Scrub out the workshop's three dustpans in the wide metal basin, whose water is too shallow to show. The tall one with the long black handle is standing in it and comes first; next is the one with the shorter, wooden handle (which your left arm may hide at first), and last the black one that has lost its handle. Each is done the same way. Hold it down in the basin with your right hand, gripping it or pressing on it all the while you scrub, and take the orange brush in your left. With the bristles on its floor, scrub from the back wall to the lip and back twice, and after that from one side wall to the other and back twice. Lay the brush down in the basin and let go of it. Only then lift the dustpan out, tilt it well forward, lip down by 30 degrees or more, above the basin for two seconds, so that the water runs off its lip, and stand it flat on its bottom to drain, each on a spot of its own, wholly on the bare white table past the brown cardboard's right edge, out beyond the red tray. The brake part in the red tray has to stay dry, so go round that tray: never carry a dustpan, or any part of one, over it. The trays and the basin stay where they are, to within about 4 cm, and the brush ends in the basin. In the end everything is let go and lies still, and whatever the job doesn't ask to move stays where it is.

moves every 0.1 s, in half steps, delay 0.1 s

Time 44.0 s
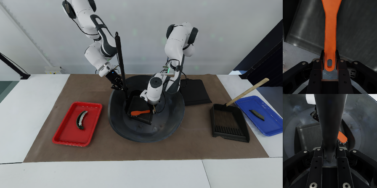C554 R477651365566565463451500413021e392563483 L525695346502600499479501598024e575587448

R500506502 L500504510
R500506502 L501504508
R500506502 L501504508
R500506502 L501504508
R500506502 L500504510
R500506502 L498504510
R500506502 L501504508
R500506502 L501504508
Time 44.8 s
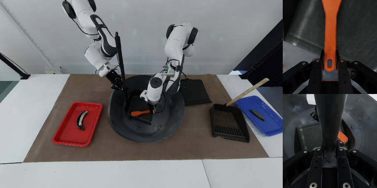C554 R477651365566565463451500413021e392563483 L525695346501600499477501597024e575586449

R500506502 L501502508
R500506502 L522480526502488502490
R500506502 L545458545504474503490
R500506502 L564440563504460503490
R500506502 L573428577504452503490
R500506502 L567440579506448503490
R500506502 L555458577508446501490
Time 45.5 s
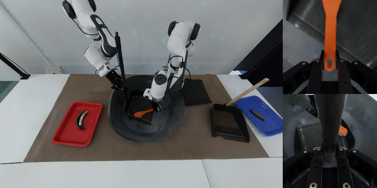C554 R477651365566565463451500413021e392563483 L535687351501600499452501588024e579581454

R500506502 L544478571508446501490
R500506502 L537492566508446501490
R500506502 L533496561508446501490
R500506502 L534494557508446501490
R500506502 L535490555506446501490
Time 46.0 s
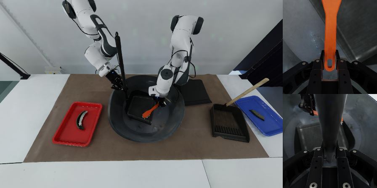C554 R477651365566565463451500413021e392563483 L542687358502600503424500565024e583576460

R500506502 L535488555506446503490
R500506502 L533488555506446503490
R500506502 L533488555506446503490
R500506502 L533488555506446503490
R500506502 L531488554504446503490
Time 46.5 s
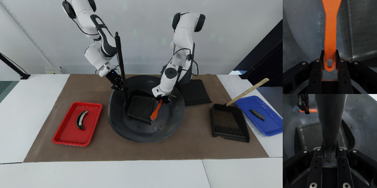C554 R477651365566565463451500413021e392563483 L548686364501600505406499535024e585573464

R500506502 L529490554504448503490
R500506502 L529490552504448503490
R500506502 L522502547503460505490
R500506502 L515514539501470504490
R500506502 L508524532501482504490
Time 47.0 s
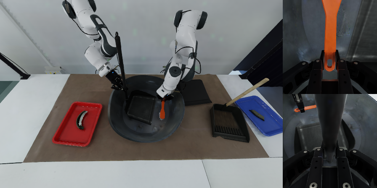C554 R477651365566565463451500413021e392563483 L553688368500600507400499508024e588571466

R500506502 L503528527501490504490
R500506502 L498524522
R500506502 L497516518
R500506502 L497514514
R500506502 L496516511
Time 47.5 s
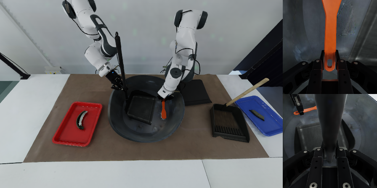C554 R477651365566565463451500413021e392563483 L553692370498600507400498504024e588571466

R500506502 L496518509
R500506502 L496522509
R500506502 L494522509
R500506502 L495516507
R500506502 L495510507
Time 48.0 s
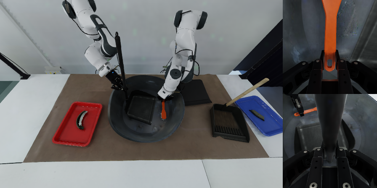C554 R477651365566565463451500413021e392563483 L553694370498600507400498504024e588571466

R500506502 L495506507
R500506502 L495506507
R500506502 L495506507
R500506502 L495506507
R500506502 L497506508
R500506502 L497506508
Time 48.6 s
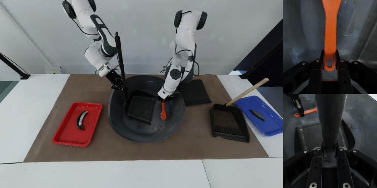C554 R477651365566565463451500413021e392563483 L553695370498600506400498503024e587571466

R500506502 L497504508
R500506502 L497504508
R500506502 L497504508
R500506502 L497502508
R500506502 L497502508
R500506502 L499502508
R500506502 L499502506
R500506502 L499502506
R500506502 L499502506
R500506502 L499502506
R500506502 L499502506
R500506502 L499502506
R500506502 L499502506
R500506502
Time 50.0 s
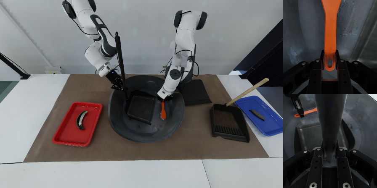C554 R477651365566565463451500413021e392563483 L552695372498600507400497504024e587571466

R500506502
R500506502 L503496496
R500506502 L503496496
R500506502 L503496496500500500525
R500506502 L503496496500500500525
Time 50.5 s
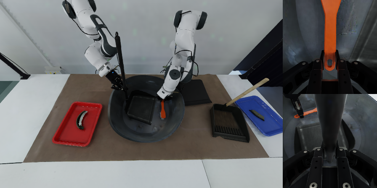C554 R477651365566565463451500413021e392563483 L552696372498600507400497505028e587571466

R500506502 L503496496500500500525
R500506502 L503496496500500500515
R500506502 L503494494
R500506502 L503494494
R500506502 L503494494
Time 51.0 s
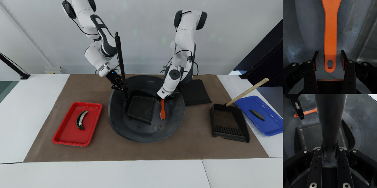C554 R477651365566565463451500413021e392563483 L552696372497600507400497505048e587571466

R500506502 L503494494
R500506502 L503494494
R500506502 L503494494
R500506502 L503494494
R500506502 L503494494
R500506502 L503494494
R500506502 L501494496
R500506502 L503466496
R500506502 L507438497
R500506502 L508428499
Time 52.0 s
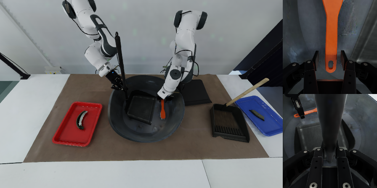C554 R477651365566565463451500413021e392563483 L552693371497600507400497505048e588571467

R500506502 L514410503
R500506502 L519402506
R500506502 L523398506
R500506502 L523420506499500494500
R500472502 L528404503498502491500
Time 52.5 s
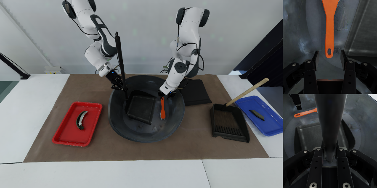C554 R477651365566565463451500413021e392563484 L553675370494600507400494505048e593568472

R500438502 L534386502498502491500
R500394502 L556368504495506493500
R500352502502500500490 L576358508492508497500
R499336504504502501490 L595386514488512500500
R492360511 L578430517490510498500
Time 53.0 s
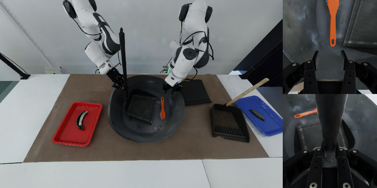C554 R481639363563569464452499412021e393563486 L562653369493600504401493509048e600565479

R491368515502506500490 L579458523490514500500
R490376519503506505490 L580478527490516500500
R488396518503506505490 L566490527492514499500
R495392517506508511490 L578496527488516500506
R497394514507512518490 L586500528486518501506
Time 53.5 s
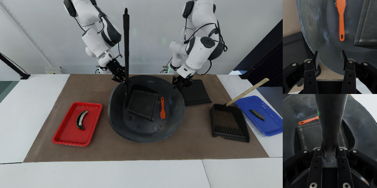C554 R484626364559573466451499413021e393563489 L574647371490599500402490518051e607563487

R502388513508514522490 L598502530481520505505
R499402508505514517490 L580504529483516503500
R500410500507516520490 L582504531483518503500
R499420492506518523490 L583506534481520505500
R502422488507520530490 L592508531481522505500
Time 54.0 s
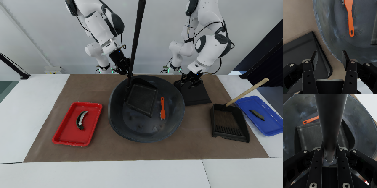C554 R488615367548582469448498414021e397563489 L589647373484598494406487530054e614563496

R499430486504518523490 L576508528483516503500
R501426482504518523490 L578508531483516503500
R499424482505520525490 L578506529481518505500
R499418482507522530490 L588506529481522505500
R495422483502520525490 L570506527483518503500
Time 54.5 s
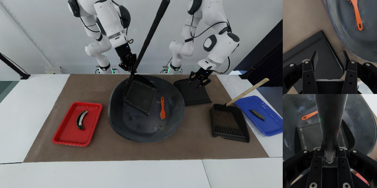C554 R494608367534590473445495416021e404563483 L605647376478597487410485542054e620564503

R496420479502520525490 L572504528483518505506
R494418479501520527490 L572504528483518505506
R496412479503522529490 L582504527480520507506
R492418478500522524490 L567506525485516505500
R494420477498522522490 L566504527484516507500
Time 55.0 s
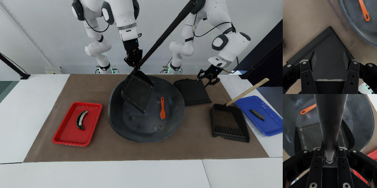C554 R499602367519596477443491418021e413566473 L620647379472594483416485552060e626566509

R492422476498522522490 L566504527482518509500
R491418480500522524490 L575504526482522509500
R487422481496520520490 L557502523484516509500
R483432481494520513490 L557500523484518511500
R475442479491518506490 L557498523483518513500
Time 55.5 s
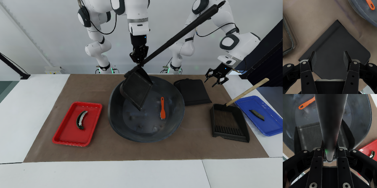C554 R503597366508598481442489419021e422571464 L636648383467592478423487563060e631568513

R465448481491518504490 L565498522483522513500
R457448488489516504490 L549496519488518512500
R455448492489516504490 L552490516487518514507
R455448492489516504490 L555486512487520514507
R454450494489516504490 L567486512485524514506
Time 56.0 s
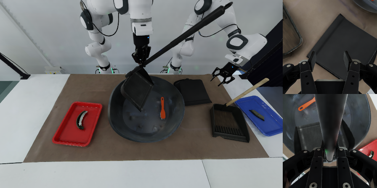C554 R504597365508598480442488419021e425573461 L650649386459588474431489572067e635570515

R454450494491516502490 L551488509488518512500
R454452494491516502490 L554488504488518512500
R454452494491516502490 L557488498487518514500
R454452494491516502490 L570488495485522514500
R454452494491516502490 L556488494490516512500
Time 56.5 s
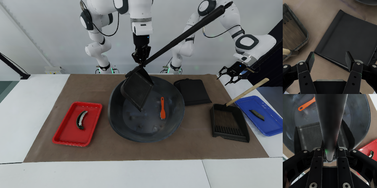C554 R504596365507598480441488420021e425573461 L664649389452583473440492580067e641572512

R454452494491516502490 L560488485490516510500
R460456497491514502490 L562488475490516510500
R469468500494510501490 L573488469490516510500
R483482505496504501490 L556490472492512511500
R491494506 L558490462492512511500
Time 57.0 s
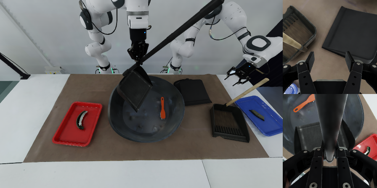C554 R499591363506597476437485424021e424572461 L678648386447580472447494585067e650576506

R493498507 L559492454492512511500
R493500507 L571494446492512511500
R493500507 L559498456494510509500
R493500507 L564504451497510508500
R493500507 L569506446497510508500
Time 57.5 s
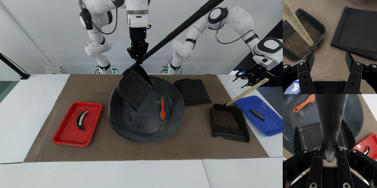C554 R500591363505597476437485424021e424572461 L687647380443577472451496587067e659582498

R493500507 L580506440495510507500
R493500507 L565506445497508506500
R493500507 L543514431497508506500
R493502505 L522518425497508506500
R493502505 L511520421499506504500
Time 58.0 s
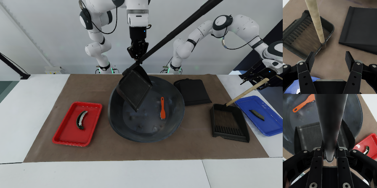C554 R499590364505597476437484424021e424572462 L696647370439574472456498590067e668593488

R495502503 L494518434
R498504502 L485516450
R498504502 L481514468
R498504502 L486512477
L487510481505496497500
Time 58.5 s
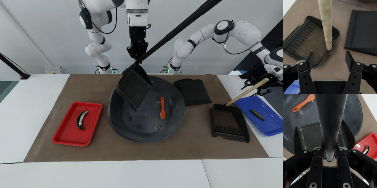C554 R499590364505597476437484424021e424572462 L693649363437573473459498591067e670597483

L485512481505496497500
L482512478505496497500
L480514478505494497500
L480514476505494497500
L486514479505494497500
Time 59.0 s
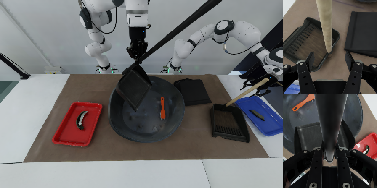C554 R498591364504597476437484424021e423572462 L690649362436573474460498591067e670597482

L491512484505494497500
R503500496 L497510485503494496500
R503500496 L499510486503494496500
R503500496 L498510487503494496500
R503498496 L496510487503494496500
R503498496 L496510487505494497500
R503498496 L496510489505494497500
R503498496 L498508489505494497500
R503498496 L498508489505494497500
R503498496 L498508489505494497500
L498508489505494497500
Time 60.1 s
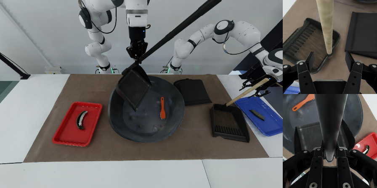C554 R498591364505597476437484424021e423571463 L689649361436573474459498591067e670597482

L498508489505494497500
L498508489503496496500
L498508491
L499506494
L503506496
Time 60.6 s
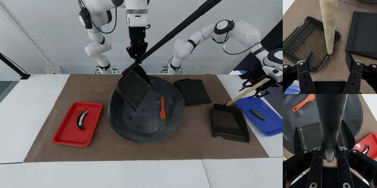C554 R498591364505597476437484424021e423571463 L689650360438574474458497591067e670597482

L502506498
L502504498
L502504498
L502504498
L502504498
L502504498
L502504498
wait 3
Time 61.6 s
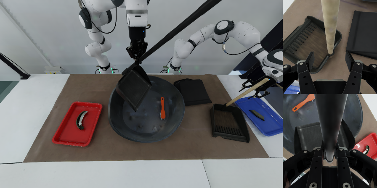C554 R498591364505597476437484424021e423571463 L689651360438574473457497590067e670598482

hold
hold
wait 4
R484498475499504496490 L489502496
R467494449496508491490 L477504490
R460494442494508489490 L472506489
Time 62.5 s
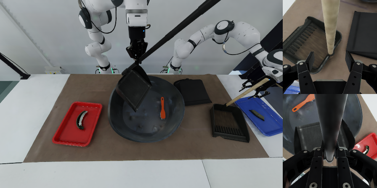C554 R497590362505596474435484425021e422571462 L688650359438574473457497590067e671598482

R452498432494510487490 L468508486
R451506434495508483490 L468510488
R449512434495508481490 L467510490
R460514452499504484490 L475508493
R455516457499504486490 L475508493502498498493
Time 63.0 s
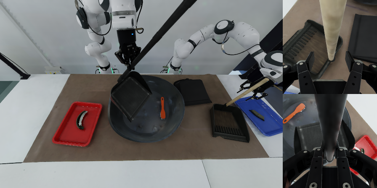C554 R487589345510594466427484433021e419571460 L682651356437573473458497591067e670597482

R455514457497504483490 L474508495502498498493
R451514448493506480490 L471508495503498496494
R456512463495504483490 L474508497
R452516463495504485490 L484506501
R450520462495506483490 L493506507
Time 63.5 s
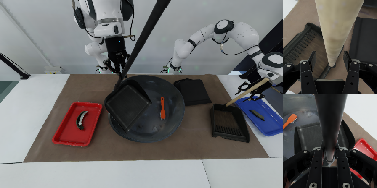C554 R479590332515590460421486440021e416571459 L678652354437573472457497590060e670597482

R448524454493508480490 L498504510
R455522467495506483490 L500504510
R454526465495508483490 L500504510
R454528461493510482490 L500504510
R451530454490512480490 L498504510
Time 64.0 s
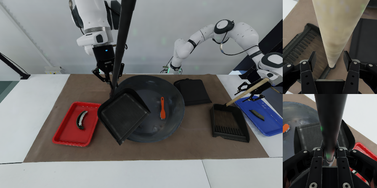C554 R471593322519587454417489446021e414571458 L678652354437573472457497590060e670597482

R459528466493510482490 L499504508
R458532466493512482490 L499502506502500498460
R458534462491514482490 L499502504500500498460
R454536451488518479490 L501502504500500500460
R462532462491516482490 L501504504500500500460
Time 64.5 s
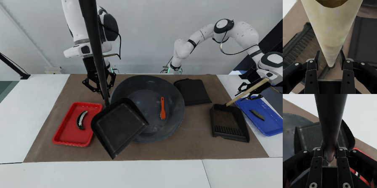C554 R463598311521581445412491454021e412571457 L678652355438574473457497590026e669596482

R461536456491516480490 L501502504500500500474
R464538451490518480490 L500502502500500500479
R461544438486520479490 L500502502500500500479
R467540447489518482490 L500502502500500500479
R466544441489518484490
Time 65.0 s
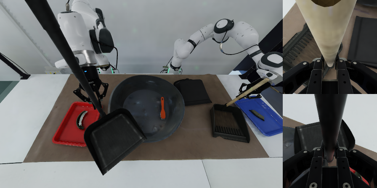C554 R455604300521574436407494464021e411572455 L678652355438574473457497590021e669596483

R465540437487520483490
R461540428485522483490
R466534441489518484490
R461528438494518489490 L500478502
R456518431496520491490 L500454502
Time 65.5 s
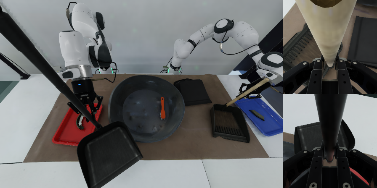C554 R449611290517567428403497474021e412575449 L678652355439574473457497590021e669595483

R450506420498522491490 L500430502
R461498428497518493490 L498428502
R453502424497520495490 L498406502
R444506427499522496490 L498390500
R433508424501524496490 L496376497499502506490
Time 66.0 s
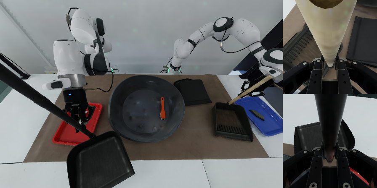C554 R440612279511566425401500485021e412581442 L678644356441576473456498590021e666592482

R442506438500520498490 L499392496499502508490
R438506440500522500490 L497396493499502508490
R433508443500522500490 L496400491499502508490
R423508441500526500490 L494396489498502510490
R434506451500520500490 L494410489496502509490
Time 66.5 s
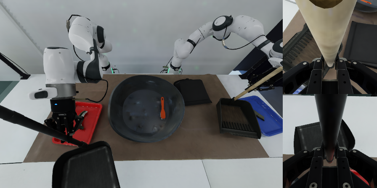C554 R426614269502566425400501498021e412588433 L679628356442577474456497590021e664590480

R426506458500522500490 L496430491496502509490
R421506465500522502490 L495452493496502509490
R410506469500526502490 L495466495498502510490
R425504476500522502490 L493470495498502510490
R422504483500522502490 L493470495498502510490
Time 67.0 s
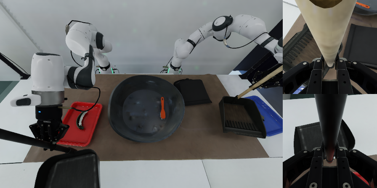C554 R412615264493566425401501511021e410593429 L679625356442577473456498590021e663590479

R419506489500522500490 L495470495498502510490
R407508495502526500490 L495470495498502510490
R421506498502522502490 L495470495498502510490
R419506499502518502490 L495470493498502510490
R417506499500514502490 L495470493498502510490
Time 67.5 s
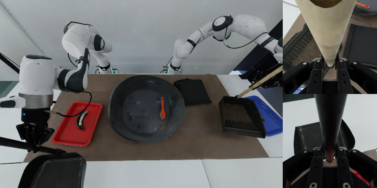C554 R399617263485566426402501521021e408594427 L678625356441577474457497590021e663590479

R406508501500514502490 L498472491497500508490
R420508502500512500490 L501476492497500508490
R418510505500512500490 L503478492497500508490
R418510505500510500490 L503478492497500508490
R409512508500510500490 L503478492497500508490
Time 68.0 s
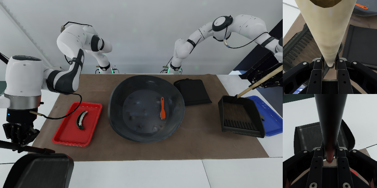C554 R382617264479566428404501528021e403594427 L678624356441577475457497590021e663590478

R426512507500508500490 L503478492497500508490
R421512508500508500490 L503478492497500508490
R421512508498506500490 L505480493495500507490
R413514510498506500490 L505486493495500507490
R428512507 L505492495497500506490
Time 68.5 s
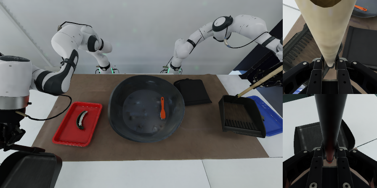C554 R366619266474566429406500534021e399594426 L678622355440575474457497590021e664591477

R425512510498504500490 L503496496
R424512514498504500490 L501496496
R417512517498504500490 L499496496
R432512516
R429510521500502498490
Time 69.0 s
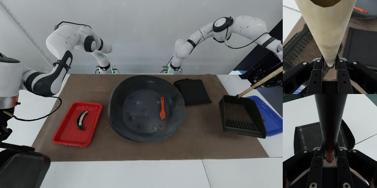C554 R353620268471566430408500539021e395594426 L678621355439574474457497590021e664592477

R425510529500502498490
R420510534500504498490
R435508531
R436508539498502498490
R434506547498502498490
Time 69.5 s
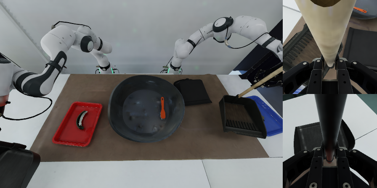C554 R337622271467565432410499543021e391593427 L678621355439574473457497590021e664592477

R427506556
R440504552
R440502560
R445504565501494496490
R442506571501492494490
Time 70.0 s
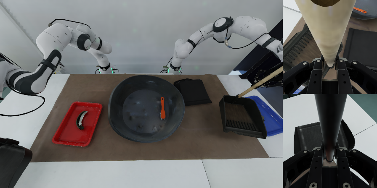C554 R323624278466565432410499544021e387590431 L678621355438574473457497590021e664592477

R458506563501492494490
R460504572501492496490
R465504579499490496490
R465506589499490496490
R475506581499492496490
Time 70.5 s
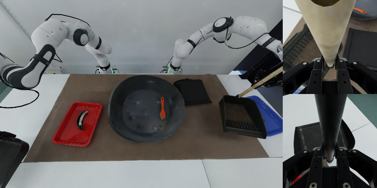C554 R312625288468565431409499541021e383585437 L678621355438574473457497590021e664592477

R472508586501492496490
R473510589499490496490
R468514594499490496490
R475512583499492496490
R474512587501492496490
